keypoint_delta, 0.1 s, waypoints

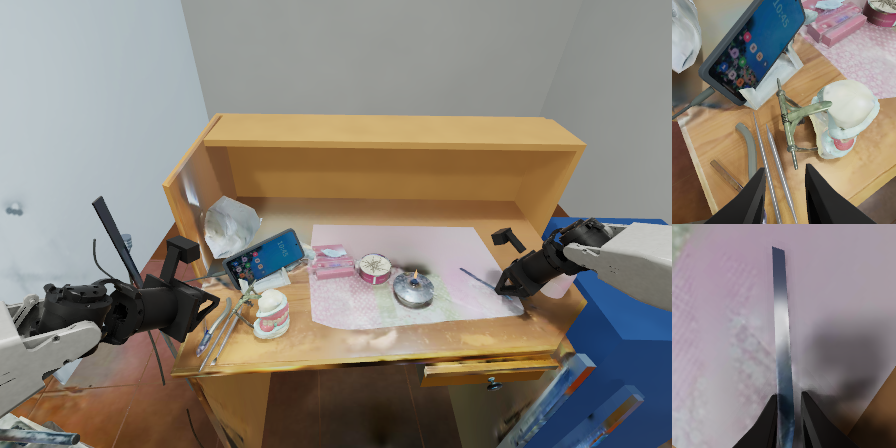R 371 563 498, -33 90 29, 78 10 61, 15. L -217 449 369, 37 64 67, 88 -1 -48, 24. Base. Camera 576, 0 61 79, 100 0 0

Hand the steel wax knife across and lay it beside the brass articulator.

R500501501504502500495501494 L501500500502500498494500502 B500500500
